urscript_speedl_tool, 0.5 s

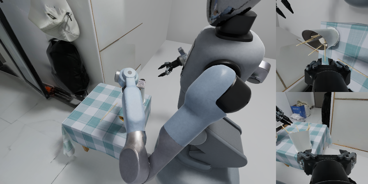R 154 612 908, -81 59 8, 11 1 99, 103. L -76 602 705, -11 76 64, -21 61 -76, 25. Camera 775, 0 67 75, 100 0 0

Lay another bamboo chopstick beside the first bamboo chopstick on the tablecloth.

speedl(in_tool([0.000, 0.000, 0.000, 0.00, 0.00, 0.00]), a=5) # right
rq_move(0) # right
speedl(in_tool([0.000, 0.000, 0.086, 0.00, 0.00, 0.00]), a=5) # left
rq_move(199) # left
